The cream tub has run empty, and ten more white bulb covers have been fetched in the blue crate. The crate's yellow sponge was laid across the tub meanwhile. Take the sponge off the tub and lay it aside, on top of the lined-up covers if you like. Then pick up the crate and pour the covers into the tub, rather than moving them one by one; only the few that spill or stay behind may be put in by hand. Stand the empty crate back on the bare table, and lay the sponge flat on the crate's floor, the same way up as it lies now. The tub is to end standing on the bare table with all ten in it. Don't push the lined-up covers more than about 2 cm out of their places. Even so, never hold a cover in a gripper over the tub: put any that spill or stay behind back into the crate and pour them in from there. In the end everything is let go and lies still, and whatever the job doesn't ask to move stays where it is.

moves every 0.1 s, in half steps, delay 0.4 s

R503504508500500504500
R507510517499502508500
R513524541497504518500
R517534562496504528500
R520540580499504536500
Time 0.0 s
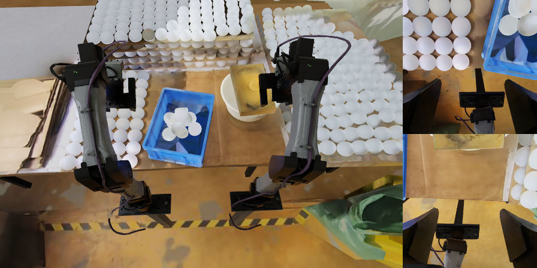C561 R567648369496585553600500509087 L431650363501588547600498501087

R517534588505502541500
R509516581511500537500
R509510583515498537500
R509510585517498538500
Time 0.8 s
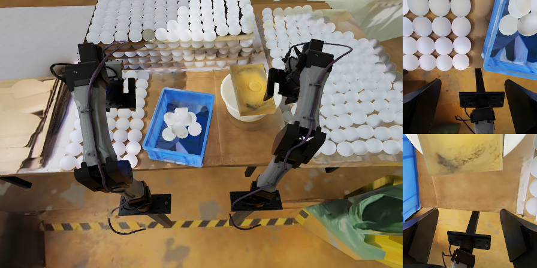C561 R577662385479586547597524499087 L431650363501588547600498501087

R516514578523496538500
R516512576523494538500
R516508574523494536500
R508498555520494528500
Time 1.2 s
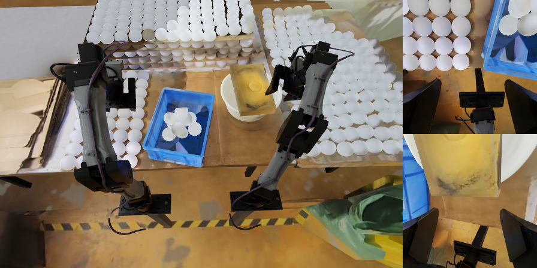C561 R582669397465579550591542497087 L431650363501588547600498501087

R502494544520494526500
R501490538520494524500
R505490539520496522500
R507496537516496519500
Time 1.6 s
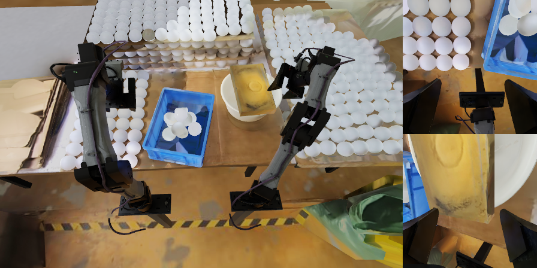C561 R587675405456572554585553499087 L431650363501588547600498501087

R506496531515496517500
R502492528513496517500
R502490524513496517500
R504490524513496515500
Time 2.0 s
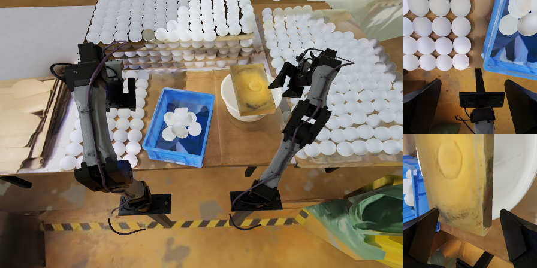C561 R588677409450565557580560502087 L431650363501588547600498501087

R504492524513496515500
R502492520511496515500
R499490516511496513500
R499486512509498511500
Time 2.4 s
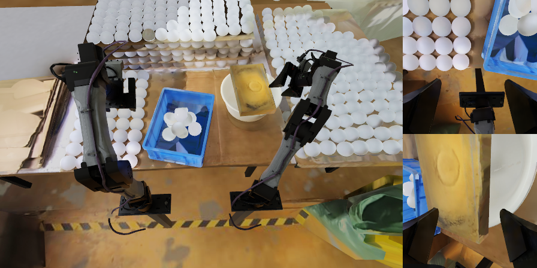C561 R589678412447561559577563504087 L431650363501588547600498501087

R497484510509498509500
R497486508507498509500
R496486506507498509500
R496486506505498510500
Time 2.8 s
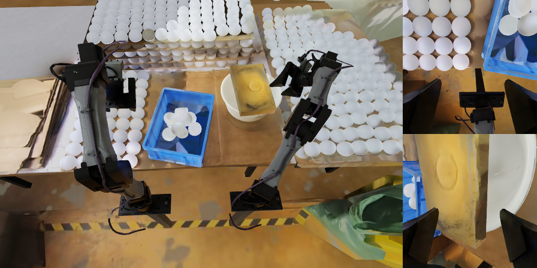C561 R590679414445559559576565505087 L431650363501588547600498501087

R496486506505498510500
R496486506505498510500
R496486506505498510500
R496486506505498510500
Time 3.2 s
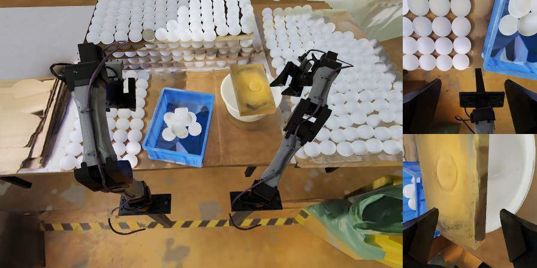C561 R591679414446559560576565506087 L431650363501588547600498501087

R496486506505498510500
R496486506505498510500
R496490502503498508500
R496494500501498508500
R494498498
R494500498
R494502496
R497502494
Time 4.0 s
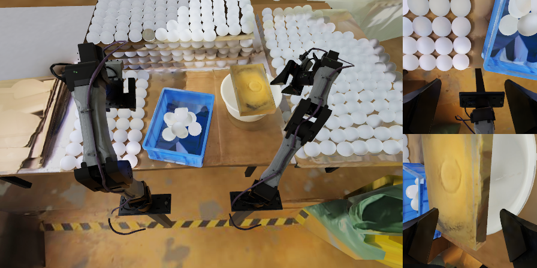C561 R591678415444555561574566508087 L431650363501588547600498501087

R497502494
R497502494
R497502494
R496502496
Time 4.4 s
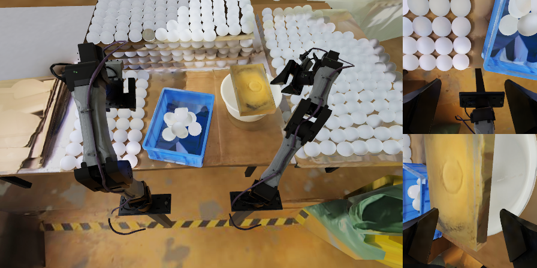C561 R591677416443554562573567509087 L431650363501588547600498501087

R497502494
R492508497
R488514501
R477530512
R468548521
R457560531
R449554538
R457538535
R463528531504500496500
R472524528
R474524524502502498500
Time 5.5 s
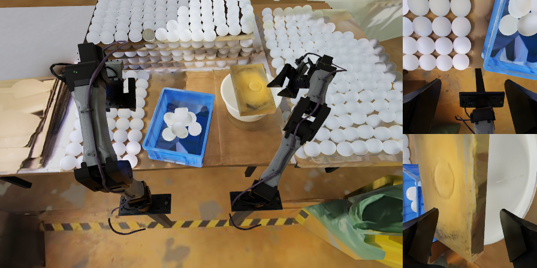C561 R588685418441554560572570507087 L431650363501588547600498501087

R474522520
R475520516500502500500
R475520512498502502500
R475520510
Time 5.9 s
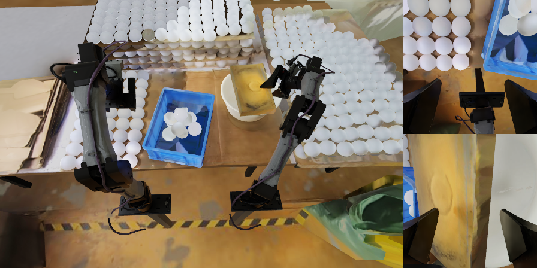C561 R582690422440553560571570509087 L431650363501588547600498501087

R473520510496500504500
R473522506
R474524504
R474526504496498506500
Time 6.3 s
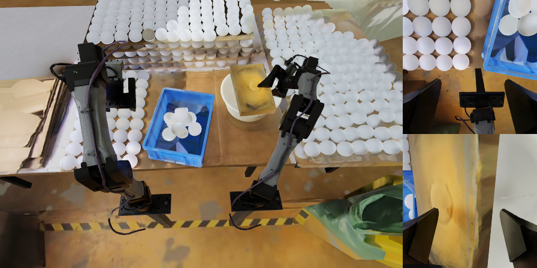C561 R581691424440551562570571509087 L431650363501588547600498501087

R478524502496498504500
R480522502
R480520500
R480520500
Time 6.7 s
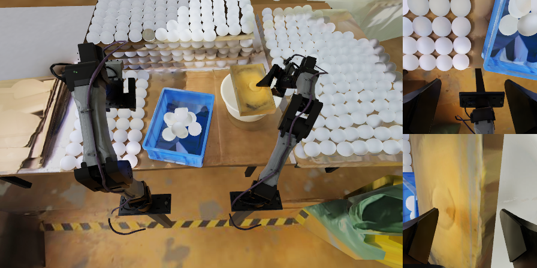C561 R579692425440551562570571509087 L431650363501588547600498501087

R480520500
R480520498
R480520498
R480520498
R480520498
R482520499
R484516499
R492512499
R498506500
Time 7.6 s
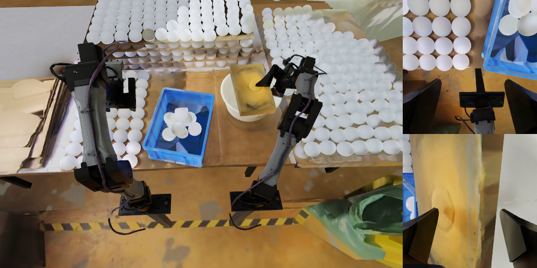C561 R578692426440551562569572509087 L431650363501588547600498501087

R498506500
R498506500
R498506500
R498506500
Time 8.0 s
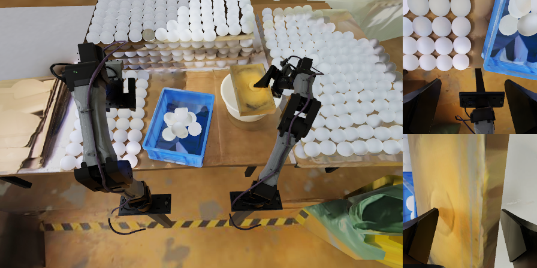C561 R576694426439551561569572509087 L431650363501588547600498501087

R498506500
R498506500
R498506500
R498506500
R498506498
R500502498498500504500
R500496498498500506500
R502484498497500516488
R504472498496500524488
R508456499496502530480
R510444499495502534487
R508436495497502534475
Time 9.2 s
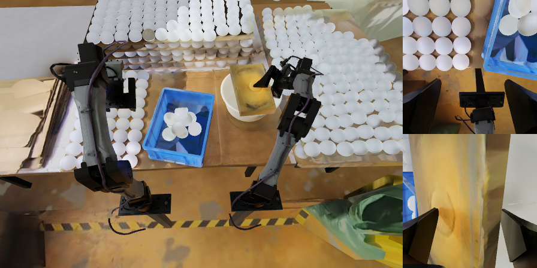C561 R576694426438550560567574509085 L431650363501588547600498501087

R506432495499500534481
R505430492499500532472
R502436494500500528479
R505432492500500524474
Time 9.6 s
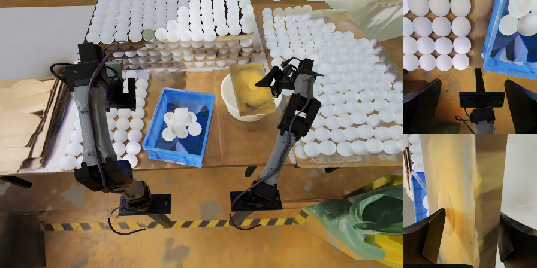C561 R576692427432542559556582506064 L431650363501588547600498501087

R505430492499500518481
R504414480501498510486
R501406466504498502490
R492398431504496494491
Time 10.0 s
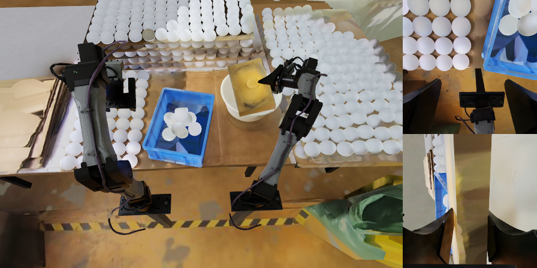C561 R576686427426532559543590505038 L431650363501588547600498501087

R484388402507494489492
R487388413511494489492
R482378404515494487490
R478384402519492486490
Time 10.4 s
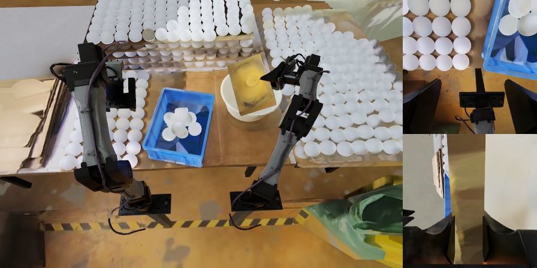C561 R575680426424529558539592505029 L431650363501588547600498501087

R475398390515492483490
R481410410513494487490
R481416408515494485490
R480422402517494483490
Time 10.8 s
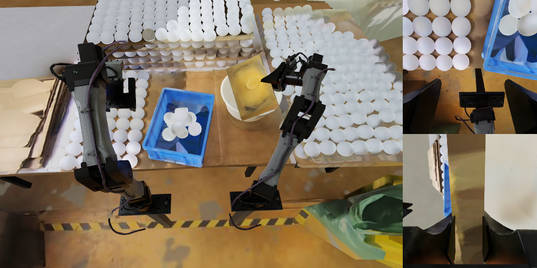C561 R573674417424533555544590507029 L431650363501588547600498501087

R475426388516492481490
R472422381520490478490
R472424379524488474490
R471436383522488476490
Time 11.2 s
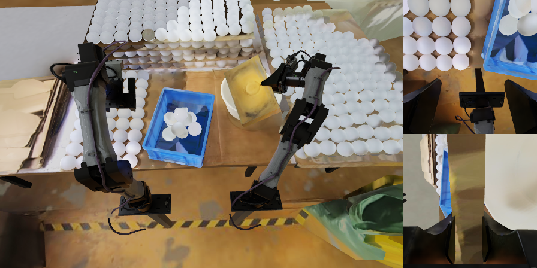C561 R570668407424536553550586513028 L431650363501588547600498501087

R473452383520486472490
R473466385521486468490
R478472402518488471490
R480480402519486467490
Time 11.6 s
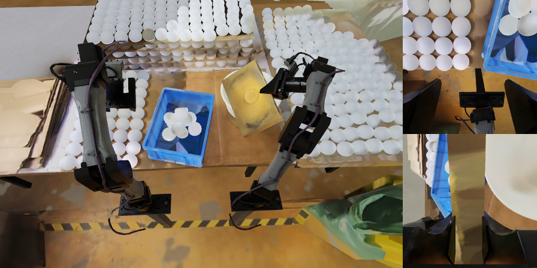C561 R566663393425541552558578522028 L431650363501588547600498501087

R480486402521482464490
R480504398521480460490
R484510400524478456490
R487516411524476454490
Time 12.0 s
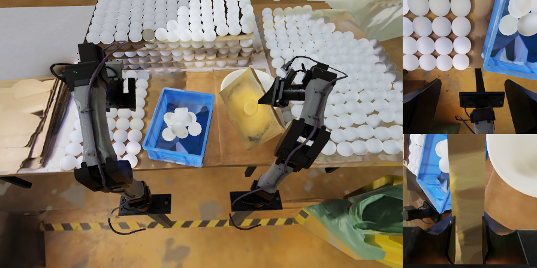C561 R562662381428548550567567532028 L431650363501588547600498501087

R492522425524474452490
R499528438526474450490
R508530448528474448490
R515528461530476446490
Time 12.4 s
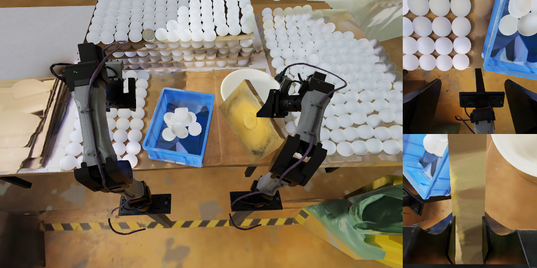C561 R559666368433557548574552542028 L431650363501588547600498501087

R520526472532476446490
R522528480532478450490
R523530484532480452490
R521528492529486460490
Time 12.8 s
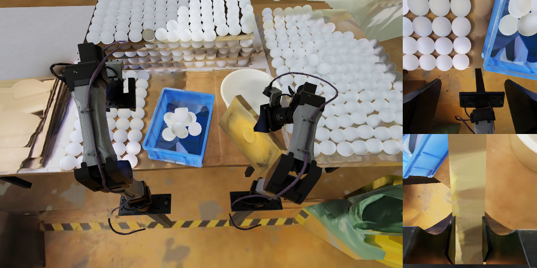C561 R557674358439567543576534555028 L431650363501588547600498501087

R520522500529490468490
R519512508526494474490
R517496511524496478490
R515490513524498480490
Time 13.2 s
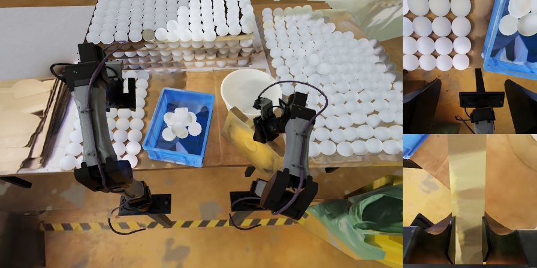C561 R556684352449575542574513566028 L431650363501588547600498501087

R513488511521498484490
R513492507521500486490
R511494507519500486490
R511494507517500485490
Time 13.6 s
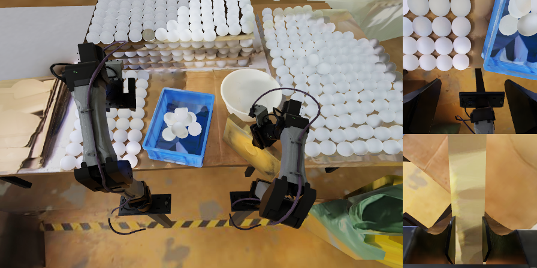C561 R557689351452576543573507568028 L431650363501588547600498501087

R511496507515500485490
R514498505513502485490
R516498505513502487490
R516496505511502487490
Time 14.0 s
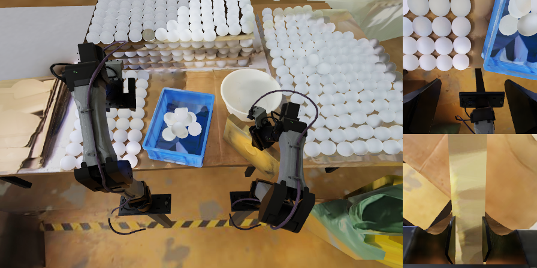C561 R557691352453575546572503569028 L431650363501588547600498501087

R517498507509502487490
R517496507509502489490
R517496507509502487504
R517496507509502487500
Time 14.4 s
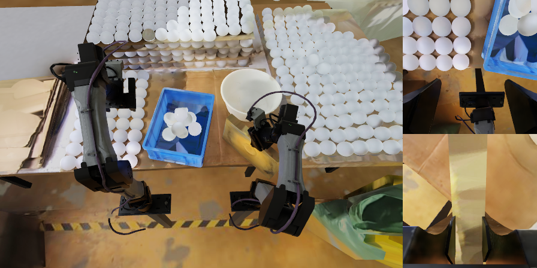C561 R556691351454575547572500570028 L431650363501588547600498501087

R517496507509502489490
R517496507509502489490
R517496507509502487490
R517496507509502489490
R517496507509502489490
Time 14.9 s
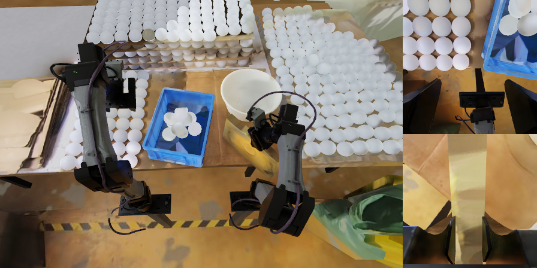C561 R556691351454575548572500570028 L431650363501588547600498501087

R517496507509502487504
R517496507509502489500
R517496507509502489490 L494500498500498500500
R517496507509502487490 L488500495500494500500
R517496507509502489514 L471500492500488500500
R517496507509502489511 L455500486500480500500
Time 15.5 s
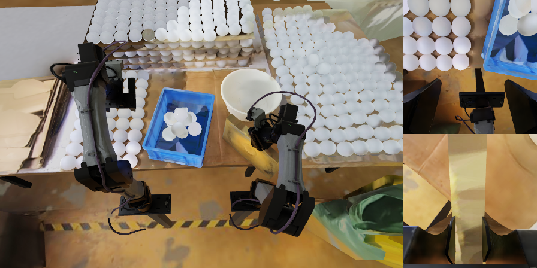C561 R556691351454575548572500570028 L431650363501588547600498501087

R517494507509502487525 L440500479500474500500
R518488505509502489517 L434500477500472500500
R518468503509502489528 L432500472500470500500
R516448501507502489517 L432500470500470500500
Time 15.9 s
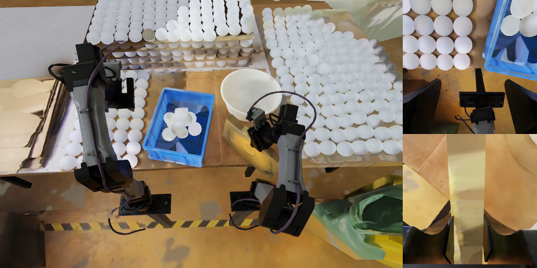C561 R556691351454575548572500569035 L428650363500588547600498505087

R506420504507506487525 L436500467500472500500
R496400506507508487516 L441500465500472500500
R492418497503510488510 L458500474500480500500
R479436492501520490500 L464500475500482500500
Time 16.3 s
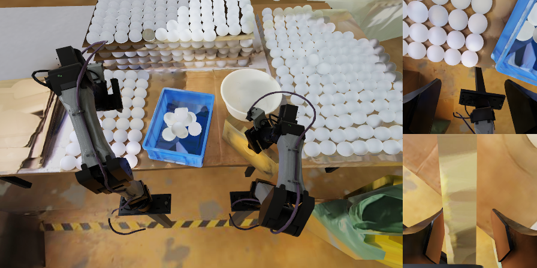C561 R556691352454574549572499569067 L417650359492588546598498521087

R464446493499528490500 L462500473500482500500
R462446497501530490500 L460500471500480500500
R461440511509542493500 L464500471500482500500
R462444521514552495500 L470500475500484500500
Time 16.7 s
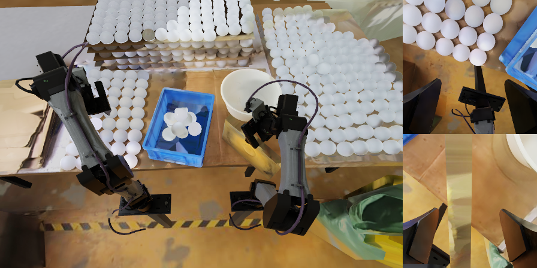C561 R553680355455573552571494570086 L408650355486588545594498535087

R456448528518554497500 L472500478500484500500
R453450538524560502500 L476500480500488500500
R452450548528566506500 L479500484500490500500
R464450547529562508500 L485500489500492500500
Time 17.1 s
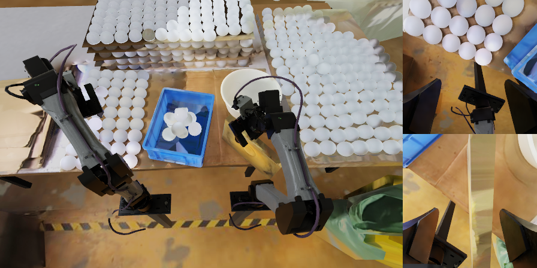C561 R541677354459577549574496567086 L402650351481588543590498544087

R462452553533566511500 L493500493
R457456557535570513500 L494500496
R470454552533558513500 L496500498
R472460554537560513500 L496500498
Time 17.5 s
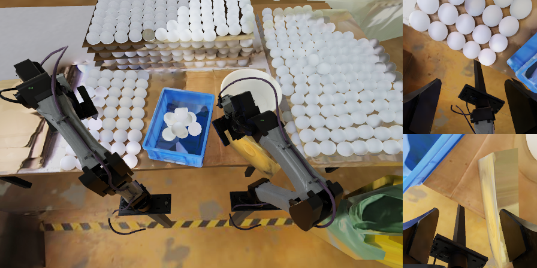C561 R527677354470578555585496553086 L398650348478588542586498550087

R471462556539564515500 L496500498
R476462548537552513500 L496500498
R480470551535552511500 L496500498
R488468551539552511500 L496500498
